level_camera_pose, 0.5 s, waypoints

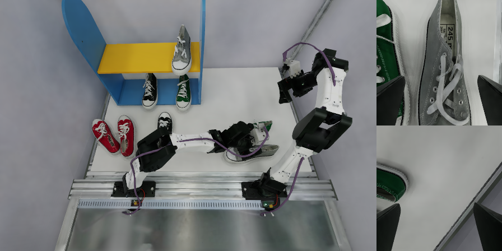R 459 672 506, -23 89 39, 87 1 50, 85. L 277 757 286, 87 48 11, 13 -1 -99, 85. Camera 859, -2 88 47, 100 3 0
R615668376477589539587501550085 L569689322587548511513499401085

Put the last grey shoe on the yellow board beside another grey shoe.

R615668376477589539587501550086 L571700322587548511513500401086
